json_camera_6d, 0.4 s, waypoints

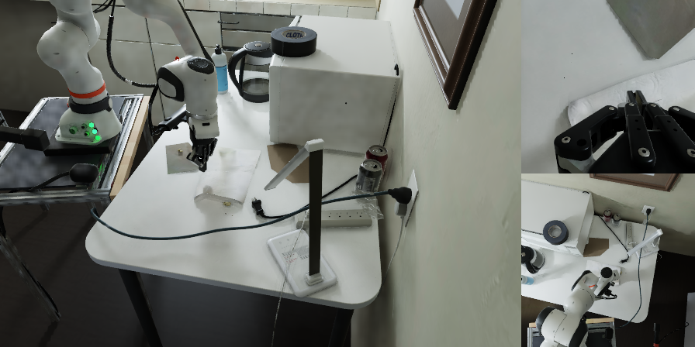R -182 -20 1177, -10 74 66, 47 -55 69, 7. Camera 795, 0 -76 -64
{"arm": {"position": [-0.182, -0.020, 1.177], "rotation": [-0.875, -0.381, 0.299, 0.474, -0.553, 0.685], "gripper": 0.007}}

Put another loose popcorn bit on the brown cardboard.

{"arm": {"position": [-0.270, -0.088, 1.260], "rotation": [-0.851, -0.432, 0.299, 0.509, -0.539, 0.671], "gripper": 0.000}}
